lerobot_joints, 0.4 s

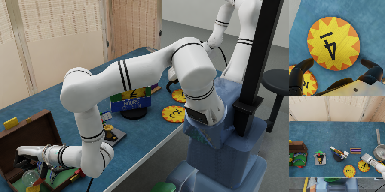R joints 52 -64 -11 -95 -59 31 -32, 340 -319 33, -25 -14 -96, 78 56 -28, 99, tips -1 72 143, -9 155 156, -18 81 95, -35 85 84, -51 84 72. L joints -42 -75 24 -88 34 79 46, 378 509 75, 15 31 -94, 99 -10 12, 53, tips 3 84 133, 20 129 159, 26 76 99, 42 76 86, 54 81 69. Camera -267 719 762, 53 -65 -55, -77 -63 0
{"right_j1.pos": 51.8, "right_j2.pos": -63.6, "right_j3.pos": -11.4, "right_j4.pos": -95.2, "right_j5.pos": -59.2, "right_j6.pos": 31.5, "right_j7.pos": -31.5, "right_grip.pos": 96, "right_thumb_x.pos": -0.5, "right_thumb_y.pos": 71.5, "right_thumb_z.pos": 143.0, "right_index_x.pos": -8.7, "right_index_y.pos": 155.3, "right_index_z.pos": 156.3, "right_middle_x.pos": -18.3, "right_middle_y.pos": 81.1, "right_middle_z.pos": 94.8, "right_ring_x.pos": -35.1, "right_ring_y.pos": 84.5, "right_ring_z.pos": 84.5, "right_little_x.pos": -51.1, "right_little_y.pos": 84.5, "right_little_z.pos": 71.7, "left_j1.pos": -41.5, "left_j2.pos": -75.0, "left_j3.pos": 24.4, "left_j4.pos": -87.9, "left_j5.pos": 34.1, "left_j6.pos": 78.5, "left_j7.pos": 46.0, "left_grip.pos": 52, "left_thumb_x.pos": 3.0, "left_thumb_y.pos": 84.3, "left_thumb_z.pos": 133.2, "left_index_x.pos": 19.8, "left_index_y.pos": 129.3, "left_index_z.pos": 159.4, "left_middle_x.pos": 25.8, "left_middle_y.pos": 76.2, "left_middle_z.pos": 98.6, "left_ring_x.pos": 41.5, "left_ring_y.pos": 76.5, "left_ring_z.pos": 85.6, "left_little_x.pos": 54.5, "left_little_y.pos": 81.3, "left_little_z.pos": 69.0}

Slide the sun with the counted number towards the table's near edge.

{"right_j1.pos": 46.6, "right_j2.pos": -62.2, "right_j3.pos": -14.2, "right_j4.pos": -100.6, "right_j5.pos": -61.5, "right_j6.pos": 37.5, "right_j7.pos": -35.6, "right_grip.pos": 100, "right_thumb_x.pos": -0.5, "right_thumb_y.pos": 72.2, "right_thumb_z.pos": 142.6, "right_index_x.pos": -8.8, "right_index_y.pos": 154.5, "right_index_z.pos": 156.5, "right_middle_x.pos": -18.3, "right_middle_y.pos": 81.1, "right_middle_z.pos": 94.8, "right_ring_x.pos": -35.1, "right_ring_y.pos": 84.5, "right_ring_z.pos": 84.5, "right_little_x.pos": -51.1, "right_little_y.pos": 84.5, "right_little_z.pos": 71.7, "left_j1.pos": -46.8, "left_j2.pos": -65.2, "left_j3.pos": 29.8, "left_j4.pos": -100.4, "left_j5.pos": 52.3, "left_j6.pos": 78.8, "left_j7.pos": 40.8, "left_grip.pos": 4, "left_thumb_x.pos": 3.0, "left_thumb_y.pos": 84.2, "left_thumb_z.pos": 133.3, "left_index_x.pos": 19.8, "left_index_y.pos": 129.1, "left_index_z.pos": 159.4, "left_middle_x.pos": 25.8, "left_middle_y.pos": 76.2, "left_middle_z.pos": 98.6, "left_ring_x.pos": 41.5, "left_ring_y.pos": 76.5, "left_ring_z.pos": 85.6, "left_little_x.pos": 54.5, "left_little_y.pos": 81.3, "left_little_z.pos": 69.0}
